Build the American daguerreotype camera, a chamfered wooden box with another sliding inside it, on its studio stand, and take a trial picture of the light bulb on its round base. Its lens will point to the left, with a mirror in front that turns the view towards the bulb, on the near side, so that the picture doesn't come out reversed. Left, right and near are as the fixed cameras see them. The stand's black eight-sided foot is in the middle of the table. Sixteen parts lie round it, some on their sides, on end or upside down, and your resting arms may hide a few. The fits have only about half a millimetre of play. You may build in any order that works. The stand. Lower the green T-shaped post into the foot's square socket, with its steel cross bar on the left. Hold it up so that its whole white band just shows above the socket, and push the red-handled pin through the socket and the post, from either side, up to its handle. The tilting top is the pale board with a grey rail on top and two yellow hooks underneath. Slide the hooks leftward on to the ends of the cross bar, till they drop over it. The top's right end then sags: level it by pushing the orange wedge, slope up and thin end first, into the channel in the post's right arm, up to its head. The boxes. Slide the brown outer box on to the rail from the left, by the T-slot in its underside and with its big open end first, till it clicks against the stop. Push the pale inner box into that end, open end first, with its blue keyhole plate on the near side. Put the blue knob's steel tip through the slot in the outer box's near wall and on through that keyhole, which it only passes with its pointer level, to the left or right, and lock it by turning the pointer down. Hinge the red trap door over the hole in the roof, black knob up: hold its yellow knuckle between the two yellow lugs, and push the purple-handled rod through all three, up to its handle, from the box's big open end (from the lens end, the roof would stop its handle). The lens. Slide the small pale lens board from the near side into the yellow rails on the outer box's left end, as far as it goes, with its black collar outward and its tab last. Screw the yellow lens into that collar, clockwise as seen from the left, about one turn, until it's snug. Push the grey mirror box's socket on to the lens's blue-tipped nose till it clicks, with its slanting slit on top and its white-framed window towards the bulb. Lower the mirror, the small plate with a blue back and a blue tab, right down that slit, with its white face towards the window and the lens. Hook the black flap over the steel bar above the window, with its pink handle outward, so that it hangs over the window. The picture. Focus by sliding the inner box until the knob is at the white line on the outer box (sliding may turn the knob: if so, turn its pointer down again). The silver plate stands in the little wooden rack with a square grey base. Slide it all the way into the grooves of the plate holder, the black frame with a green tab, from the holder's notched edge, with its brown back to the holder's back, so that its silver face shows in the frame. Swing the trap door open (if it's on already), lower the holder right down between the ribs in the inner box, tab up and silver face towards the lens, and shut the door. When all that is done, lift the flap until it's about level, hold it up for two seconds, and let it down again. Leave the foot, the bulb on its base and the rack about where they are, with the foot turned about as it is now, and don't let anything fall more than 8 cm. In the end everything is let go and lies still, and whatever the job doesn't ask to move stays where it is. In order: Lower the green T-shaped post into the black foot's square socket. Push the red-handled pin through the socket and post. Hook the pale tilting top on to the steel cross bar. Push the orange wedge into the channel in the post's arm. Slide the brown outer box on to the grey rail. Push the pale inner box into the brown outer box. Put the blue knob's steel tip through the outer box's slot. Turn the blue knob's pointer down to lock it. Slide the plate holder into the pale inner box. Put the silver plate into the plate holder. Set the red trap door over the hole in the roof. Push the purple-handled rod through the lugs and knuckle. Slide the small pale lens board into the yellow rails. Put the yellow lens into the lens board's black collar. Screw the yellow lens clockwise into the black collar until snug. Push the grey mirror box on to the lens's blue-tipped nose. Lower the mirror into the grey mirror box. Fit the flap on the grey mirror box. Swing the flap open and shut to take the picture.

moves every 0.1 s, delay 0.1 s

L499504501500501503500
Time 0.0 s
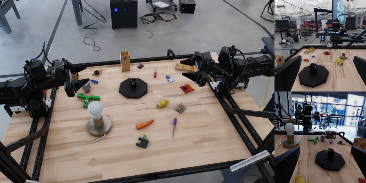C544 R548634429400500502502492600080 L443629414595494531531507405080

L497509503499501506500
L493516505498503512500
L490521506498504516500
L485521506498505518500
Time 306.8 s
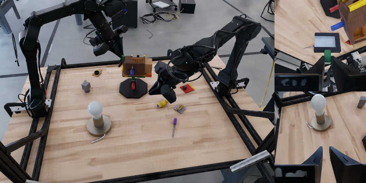C544 R509632384424564495503511599010 L482615426552584486542489590009

L509501513498491495492
L508500511498492495492
L508501511498492496492
L508501512498492496492
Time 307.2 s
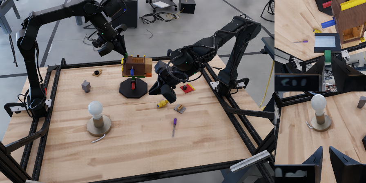C544 R509632384424564495503511599010 L485615430558581490532488594009

L508502512498492496492
L508502513498492496492
L508501511499493497492
L508502510498494497492
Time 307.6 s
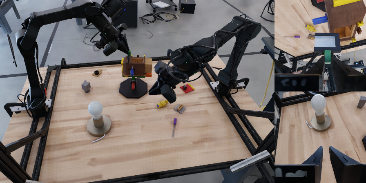C544 R509632384424564495503511599010 L488615434563577495521489597009

L508502511498495498492
L508503511497495498492
L508502510497495498492
L508502509498495498492
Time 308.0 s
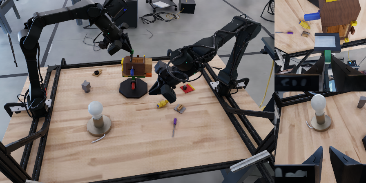C544 R509632384424564495503511599010 L491616439566575498513491599009

L506502508498496499492
L506501508498497498492
L504501505499498499492
L503502505499498499492
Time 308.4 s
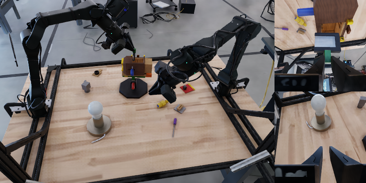C544 R509632384424564495503511599010 L494616442568573500508493599009

L503503505498498499492
L504504504
L504504504498498500492
L503502503
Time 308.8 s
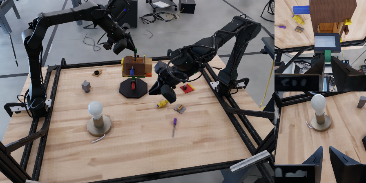C544 R509632384424564495503511599010 L495618443568573500505495600009

L503503504498498500492
L503502504
L503502503499499499492
L503503503499498499492
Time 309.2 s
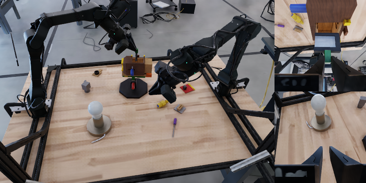C544 R509632384424564495503511599010 L496619445569573500503497600009

L503503503498498499492
L502502502
L501504501
L500505501
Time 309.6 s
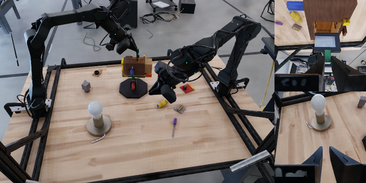C544 R509632384424564495503511599010 L497620446570572500501499600009

L500506500
L500505500
L500502500
hold
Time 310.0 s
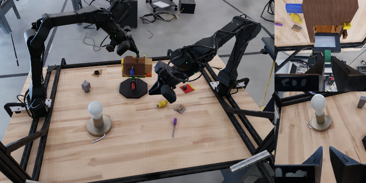C544 R509632384424564495503511599010 L497621446569572500501499600009

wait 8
L501500500
hold
L501500499
L501499499500500501492
L501500500
L500502500
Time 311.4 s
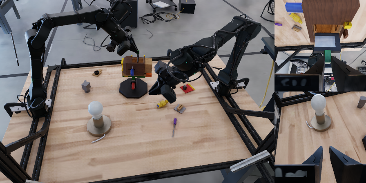C544 R509632384424564495503511599010 L498621446569572500501499600009

L500504500
L500505500
L499502500
L499503500
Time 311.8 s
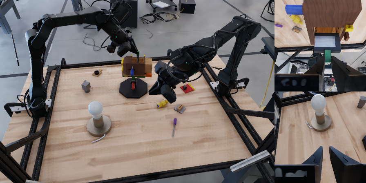C544 R509632384424564495503511599010 L498623445569573500501499600009

L500505500
L500504500
hold
L499502501
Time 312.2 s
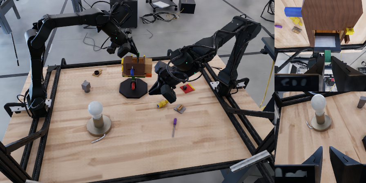C544 R509632384424564495503511599010 L498624446569573500501499600009

L499502501
hold
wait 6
L500502500500500500509
L500504500
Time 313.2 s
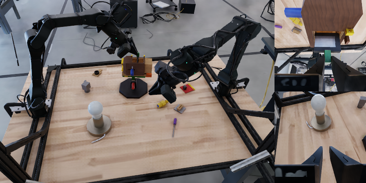C544 R509632384424564495503511599010 L498624446569573500501499600009

L500508500
L500509500
L500512500
L500510500
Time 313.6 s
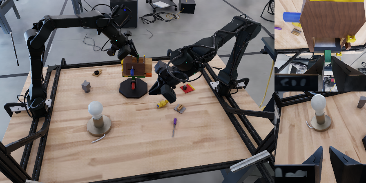C544 R509632384424564495503511599010 L498628446569573500501499600010

L500512500
L500510500
L500507500
L500505500
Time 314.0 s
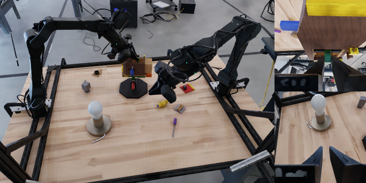C544 R509632384424564495503511599010 L498632446569573500501499600010

L500505500
L500505500
L500504500
L500502500
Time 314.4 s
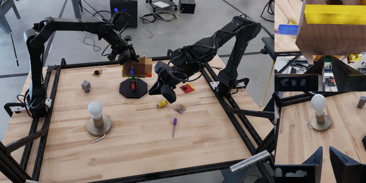C544 R509632384424564495503511599010 L498633446569573500501499600010

L500504500
L500503499
L500503500
hold
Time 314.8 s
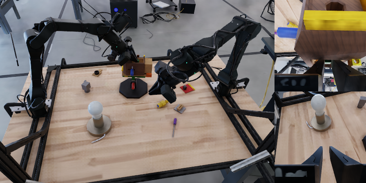C544 R509632384424564495503511599010 L498635446569572500501499600010

hold
hold
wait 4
L500500500500500500514
L500499500500500500507
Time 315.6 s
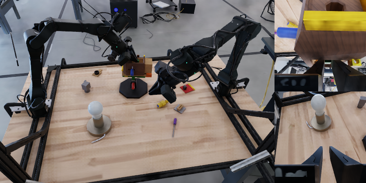C544 R509632384424564495503511599010 L498635446569572500501499600013

hold
hold
hold
L500498501
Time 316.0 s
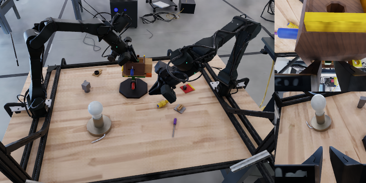C544 R509632384424564495503511599010 L497635446569573500501499600017

hold
L499498500
L498497500
L491490500
L485484500
L485484499
L489487499
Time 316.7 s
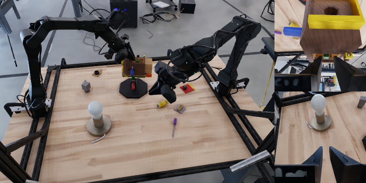C544 R509632384424564495503511599010 L493630446569573500501499600017

L495493499
L499497500
hold
hold
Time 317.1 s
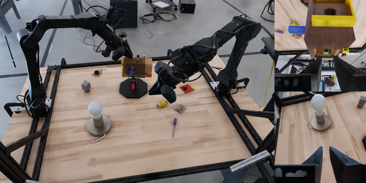C544 R509632384424564495503511599010 L491628446569573500501499600017

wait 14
R502503504499501499500
R507509512498505496500
R515521524498511492500
R524530534496516489500
R532536544496521487500
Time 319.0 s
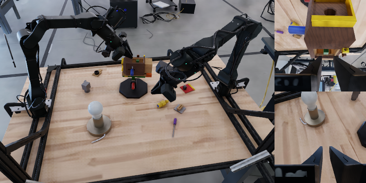C544 R513636390428569501514513598010 L491628446569573500501499600017

R540539550496524486500
R547540554497528486500
R553541556497530487500
R557539555499531488500
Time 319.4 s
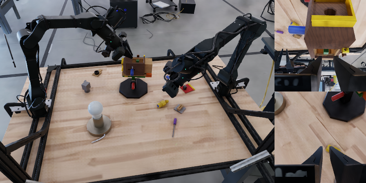C544 R533653413449583523554511583010 L491628446569573500501499600017

R558534551500530489500
R557529545501528491500
R553524538502526493500
R545519531502521494500
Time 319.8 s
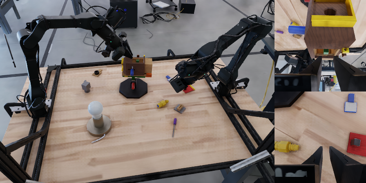C544 R555664432472587540583501556010 L491628446569573500501499600017

R534513523502516496500
R521508514502509497500
R509504505501503498500
R503501501
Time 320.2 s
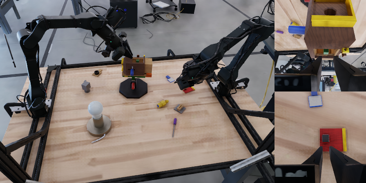C544 R564667438482587546591497542010 L491628446569573500501499600017

hold
hold
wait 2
R500503501500500500523
R499505502500500500523
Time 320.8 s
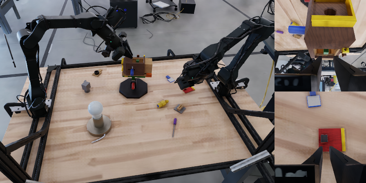C544 R565667438482587546591497542014 L491628446569573500501499600017

R498508504500500500515
R498509505
R498510505
R498509504
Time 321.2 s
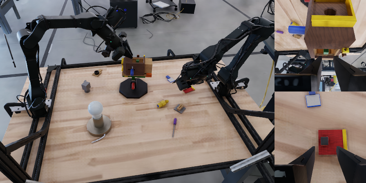C544 R564671440482587546591497542032 L491628446569573500501499600017

R499507504
R499506504
R499507503
R499507503
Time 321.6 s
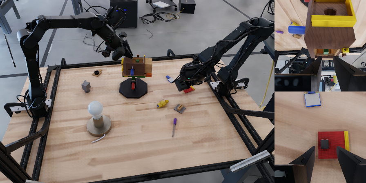C544 R564673442482587546591497542032 L491628446569573500501499600017

R499505502
R499505502500499500500
R500505502
R499505502
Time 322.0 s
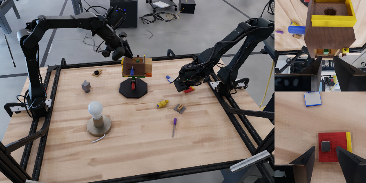C544 R563676443481587546590497543032 L491628446569573500501499600017

R499504502
R499504502
R499504502
R500505503
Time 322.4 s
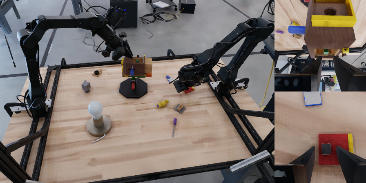C544 R563677443481587546590497542032 L491628446569573500501499600017

R500505503
R499505502
R499503501
R500502500500500500468
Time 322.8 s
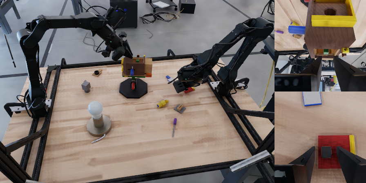C544 R562679444481587546590497542032 L491628446569573500501499600017

R500502501501500500468
R500502501500500500480
R501501501500500499488
R500501500500500499488
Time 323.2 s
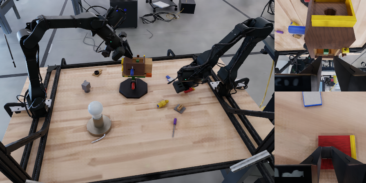C544 R562679445481587546590497543013 L491628446569573500501499600017

R500501499500500500488
hold
hold
hold
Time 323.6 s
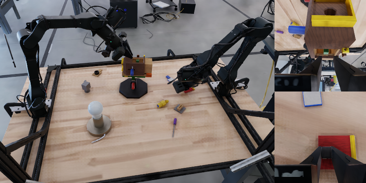C544 R562679445481587546590497543014 L491628446569573500501499600017

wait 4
R501497500 L495496498
R501494500 L490494496
R500493500 L490494496
R499492500 L489497494
R498490500 L487498494
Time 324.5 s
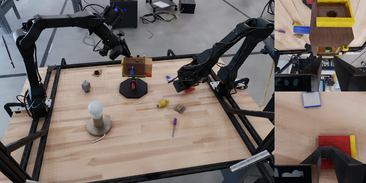C544 R563677445482587546590496543014 L488626444569572500501499600017

R498489500500499500490 L486498493
R498489500 L486498494
R498490500 L487497494
R498490500500499500490 L486498494
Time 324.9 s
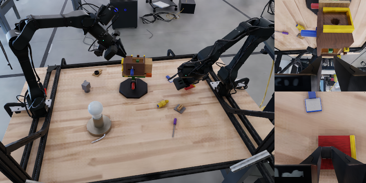C544 R562673445481587546590496543014 L483624442569572500501499600017

R499493499 L490498495
R497491499499498500490 L490502495
R495488499499497500490 L489504494
R493486499499497501490 L487504494
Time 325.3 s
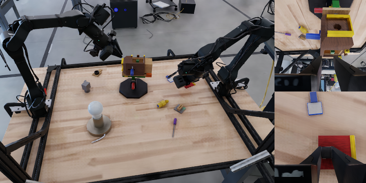C544 R561670445481587545589497545014 L479624440569572500501499600017

R493486499500497501490 L487505494
R494486500500497500490 L488505494
R493486500500497500490 L488505494
R494488500500497500490 L489505495
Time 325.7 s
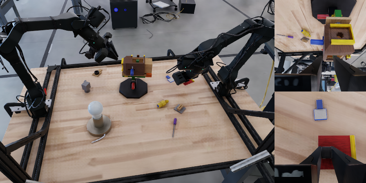C544 R558663445478587544587497549014 L473626437569572500501499600017

R494488499500497501490 L492504496
R493488499499497501490 L494504498
R492487500499496501490 L495504498
R491486500500496500490 L496503498
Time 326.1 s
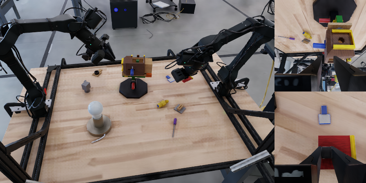C544 R556659444476587543585498552014 L471627436569572500501499600017

R492487499500496500490 L496503498
R491486499500496501490 L496504498
R492487499499496501490 L496504497500500501500
R494490500500497500490 L497503498
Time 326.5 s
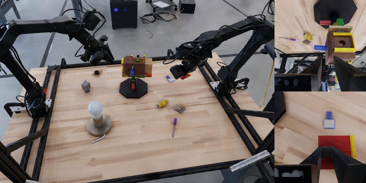C544 R552654444473587541582499557014 L469628436569572500501499600017

R494491500500496500490 L498501500
R492489499499496501490
R491488499499496501490
R491488499500496500490
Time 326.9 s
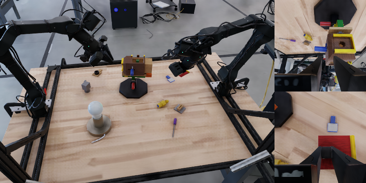C544 R550650444471587539579500561014 L469628435569573500501499600017

R491488500500496500490
R490487500500495500490
R491487500499495501490
R493491500500497501490
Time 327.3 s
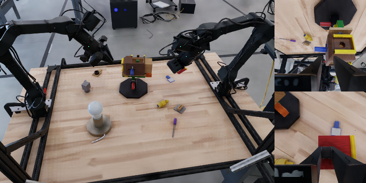C544 R546645444468587536575500566014 L469628435569573500501499600017

R493492499500497500490
R491490499500496500490
R490488499499495500490
R490489499499494500490
